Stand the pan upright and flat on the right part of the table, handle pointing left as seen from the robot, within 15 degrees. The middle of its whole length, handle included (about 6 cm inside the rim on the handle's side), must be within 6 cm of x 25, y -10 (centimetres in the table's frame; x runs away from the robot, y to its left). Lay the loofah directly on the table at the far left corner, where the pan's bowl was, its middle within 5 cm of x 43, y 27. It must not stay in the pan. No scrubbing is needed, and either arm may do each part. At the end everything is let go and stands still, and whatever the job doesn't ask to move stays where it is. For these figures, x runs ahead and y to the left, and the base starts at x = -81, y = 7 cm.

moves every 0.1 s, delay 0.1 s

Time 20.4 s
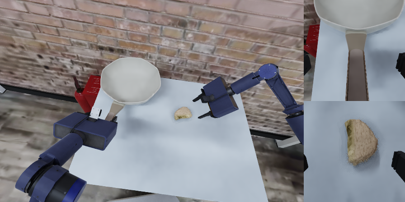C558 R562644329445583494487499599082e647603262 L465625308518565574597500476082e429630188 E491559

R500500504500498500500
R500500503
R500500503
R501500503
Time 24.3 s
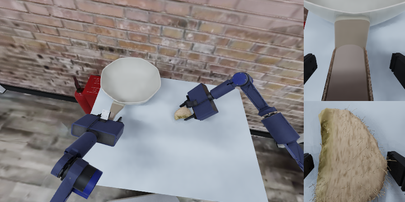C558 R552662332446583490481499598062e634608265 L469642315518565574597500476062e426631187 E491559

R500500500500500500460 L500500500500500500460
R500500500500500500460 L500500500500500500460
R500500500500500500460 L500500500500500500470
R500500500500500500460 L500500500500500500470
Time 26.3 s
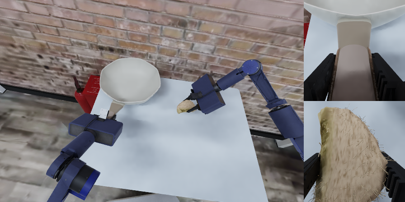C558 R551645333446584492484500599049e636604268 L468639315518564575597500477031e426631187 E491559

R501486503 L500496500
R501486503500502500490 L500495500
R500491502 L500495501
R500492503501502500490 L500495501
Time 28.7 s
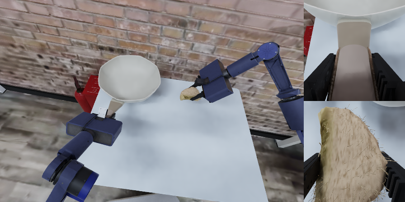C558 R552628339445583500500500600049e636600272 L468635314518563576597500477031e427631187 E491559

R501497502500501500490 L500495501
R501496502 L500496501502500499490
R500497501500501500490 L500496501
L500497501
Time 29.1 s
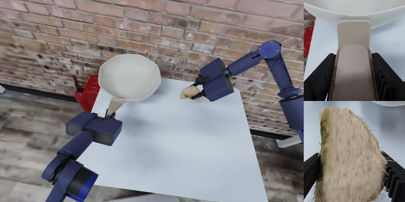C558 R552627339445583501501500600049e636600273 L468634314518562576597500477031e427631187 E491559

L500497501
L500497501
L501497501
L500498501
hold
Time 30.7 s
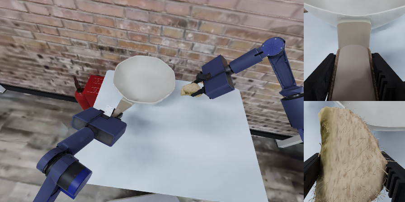C558 R552623341445584504507500600049e636599273 L476633315533561572591500458031e421631193 E491559

R498495505500504500490 L515500501500511500490
R498496504500503500490 L511499501500508500490
R498496504500504500490 L511499501500508500490
R498496506500505500490 L513500501500510500490
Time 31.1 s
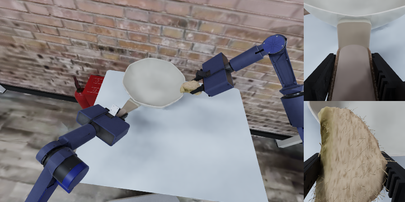C558 R551621343446584507513500599049e635599274 L481633315543561567584500446031e417631198 E491559

R497496506500505500490 L514500501500511500490
R498497505500504500490 L512500501500508500490
R498497505500503500490 L512500501500508500490
R497498506500504500490 L513500500500510499490
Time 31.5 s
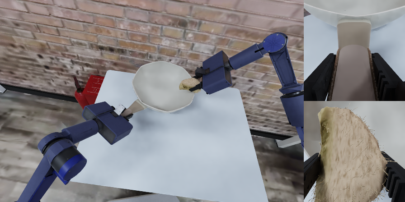C558 R550620345446584511519500598049e634599275 L487633316552561560576500435031e414631204 E491559

R497497507500505501490 L514499500500511500490
R498498505500504500490 L511499501499509500490
R498499505500504500490 L512499501500509500490
R498499506500505500490 L513500501500510500490
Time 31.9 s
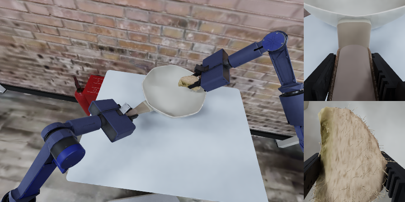C558 R549619348447584514526500597049e633599275 L492633316560561551565500424031e411629211 E491559

R498499506500505500490 L514500501500510500490
R498499505500504500490 L512499500500508499490
R498500505500504500490 L512499500499508499490
R497500506501504500490 L514500500499510500490
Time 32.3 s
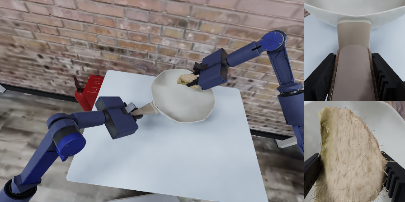C558 R549619350448584518533500595049e631599276 L498633316567561543554500416031e409627217 E491559

R497500506501505500490 L514499501500511500490
R498500504500504500490 L512498501500509500490
R498500505500504500490 L512499500500508500490
R497500506500505500490 L513499500500510499490
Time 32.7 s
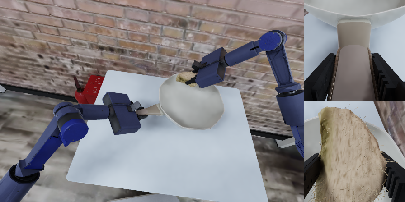C558 R548618353450583522539499592049e630599276 L503633316572562533541500409031e409624224 E491559

R498500506500505500490 L515499500499511499490
R498500505500503500490 L512499500499508500490
R498500505500504500490 L512499500500508500490
R498500506500505500490 L514499500500510500490
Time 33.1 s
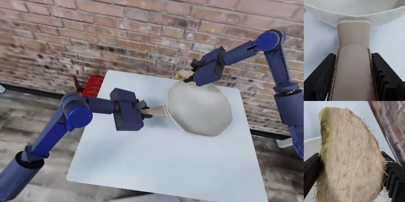C558 R547618355451583525545499589049e629600276 L508633316576561523528500404031e410620231 E491559

R497500506500505500490 L515499500499511499490
R497500505500504500490 L512498500499509499490
R498500505500504500490 L512498499499509500490
R498500505500504500490 L514499499499510500490
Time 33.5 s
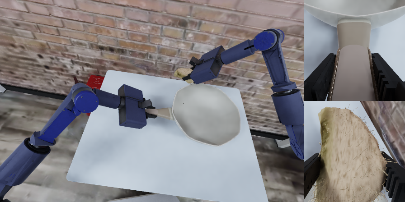C558 R546618358453583529551499586049e627600277 L513633316578561511514500401031e412615238 E491559

R498500506500504500490 L515499499499511499490
R498500505500504500490 L512498500499508499490
R498500504500503500490 L510501500500507500490
R498500504500503500490 L509505499500506500490
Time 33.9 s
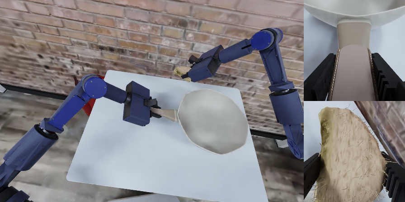C558 R545618360455583532556499583049e625600277 L518633317579561500500500400031e416609244 E491559

R498500503 L509506498499506500490
R498500503500502500490 L508505499499506500490
R499500503500503500490 L507504499499505500490
R499500502 L507503499499504500490
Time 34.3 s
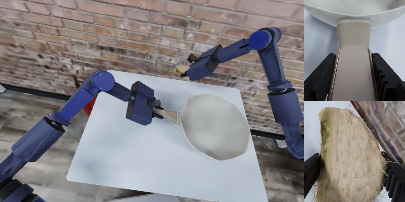C558 R545618361456583533560499580049e624600278 L521636317578562494492501400031e420605248 E491559

R499500502500501500490 L504504498
L501504498
R499501501500502500490 L501504498499500501490
R499501501 L501505499
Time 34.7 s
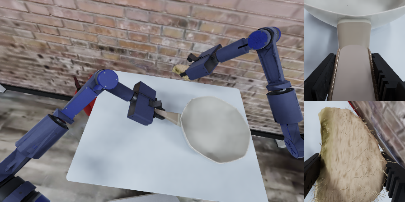C558 R544618362457583534561499579049e623600278 L522638317578563492489500401031e422603249 E491559

R499500501 L501504499
L500504498
R500500501 L500504498
R499500501500501500490 L500504498
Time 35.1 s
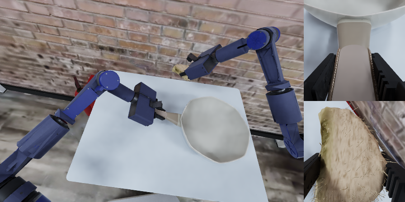C558 R544618362457583535562499578049e623600278 L523639317578563492490500401031e422603249 E491559

L499504498
R500500501 L499504499500500501490
R500500502500501500490 L500504499
L500504499
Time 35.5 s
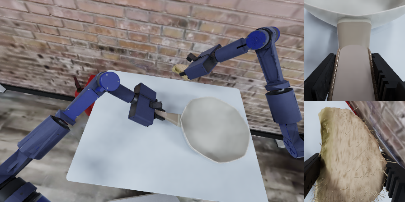C558 R544618363457583535563499578049e622600278 L523640317577563492490500400031e422604249 E491559

L499504498
R500500501500502500490 L499504498499501501490
R500500502 L499504499e497497504
L500504498500501501490
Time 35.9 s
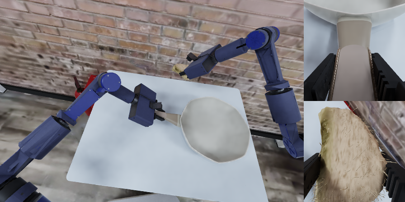C558 R544618363458583536564499577049e622600278 L523642317577563492490500401031e422603249 E491559

R499500501 L499504498
L499503499
L499502498
L499502498
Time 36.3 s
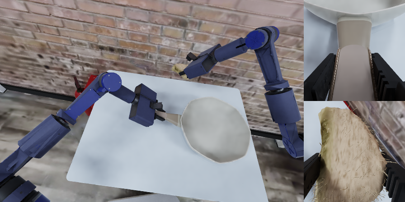C558 R544618363458583536564499577049e622600278 L523642317577563492490500401031e422603249 E491559

L499502498
L499501499
hold
L500501499500500501539
L500501499500500501539
L500500500499500500532
L500500500499500500516
hold
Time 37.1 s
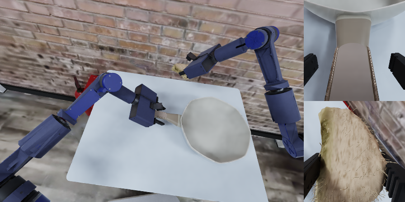C558 R544618363458583536565499576049e622600278 L523642317576564492489500401068e422603250 E491559

hold
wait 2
R495503501 L498495499
R489505501500501500490 L496490498
R486505500 L496488498
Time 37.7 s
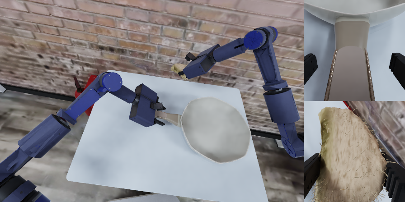C558 R542619364458583536565499576049e620601278 L524641316576564491489500401069e422603250 E491559

R486505500 L495489498
R487505501 L494489497501499500500
R487504501 L493489497
R486504500500501500490 L494489496500499500500
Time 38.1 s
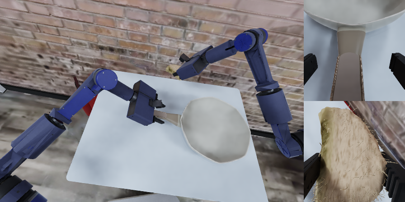C558 R537621364458583537565499576049e616601278 L522635315577564492490501401069e419603250 E491559

R486505501 L494489496
R487506501 L494489496500499500500
R490504500 L495492497
R490504500 L494494495500498500500
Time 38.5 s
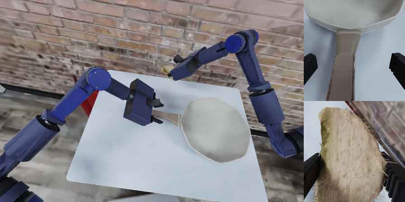C558 R531623364459583537566499575049e612602279 L519630314577564493491501400069e416605248 E491559

R488504501 L492494493500496500500
R486505501500501500490 L491495492500496500500
R486505500 L490496492500497500500
R486505500 L490496492500496499500
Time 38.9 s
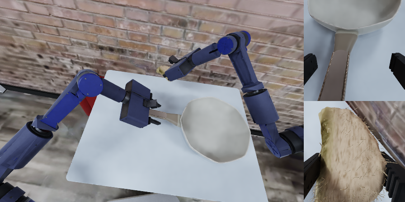C558 R526625365459583537567499575049e608602279 L516627311577564497496501400069e413609245 E491559

R486505501 L491495492500496499500
R486505501 L491495491500496500500
R490503500500501500490 L493497494
R490503500 L493498494500498500500
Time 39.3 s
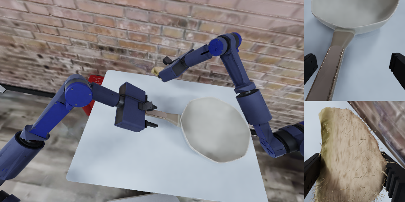C558 R521627365459583538567499574049e604602279 L513625307577563502501501400069e409613241 E491559

R488505501 L492496492500496500500
R487505501 L491496491500496500500
R487505500 L490496491500496500500
R486505500 L490496491500496500500
